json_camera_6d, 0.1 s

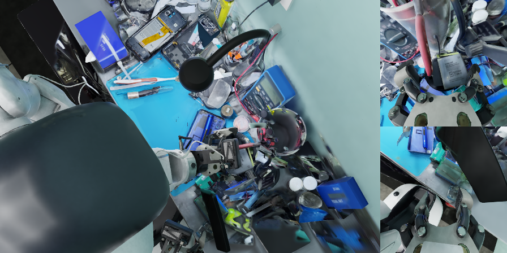R 2 265 1205, 38 -59 71, 91 37 -18, 65. L 123 69 1222, 84 -15 52, 16 99 3, 117. Camera 1269, 0 -16 -99
{"right": {"position": [0.002, 0.265, 1.205], "rotation": [0.151, -0.716, -0.682, 0.912, 0.366, -0.182], "gripper": 0.065}, "left": {"position": [0.123, 0.069, 1.222], "rotation": [0.515, -0.061, -0.855, 0.160, 0.987, 0.026], "gripper": 0.117}}

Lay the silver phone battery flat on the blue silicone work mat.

{"right": {"position": [0.002, 0.265, 1.205], "rotation": [0.152, -0.716, -0.682, 0.912, 0.367, -0.182], "gripper": 0.066}, "left": {"position": [0.123, 0.071, 1.227], "rotation": [0.505, -0.069, -0.861, 0.163, 0.986, 0.017], "gripper": 0.118}}
